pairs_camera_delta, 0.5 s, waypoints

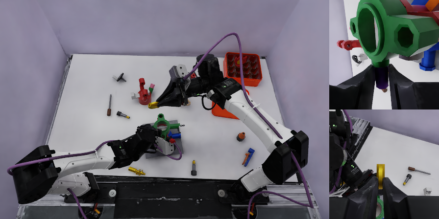R -17 -26 755, -96 27 3, -24 -89 38, 6. L -64 79 936, 41 -36 84, 5 93 38, 17. Camera 965, 0 -51 -86

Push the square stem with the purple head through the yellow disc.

R: position x=+1 y=+0 z=+0 rotation rx=+0.1 ry=+0.4 rz=+0.5 grip=-6 | L: position x=-33 y=+6 z=+2 rotation rx=-0.3 ry=+0.0 rz=-0.4 grip=-17
